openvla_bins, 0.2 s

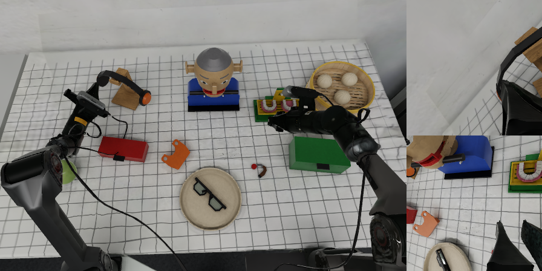R 212 -41 788, -39 -5 92, 92 4 39, 25. L -361 -163 901, 17 -87 46, 64 45 62, 0. Camera 857, -3 -44 -90

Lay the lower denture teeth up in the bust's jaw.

130 115 144 146 139 132 67 128 128 127 128 128 128 0
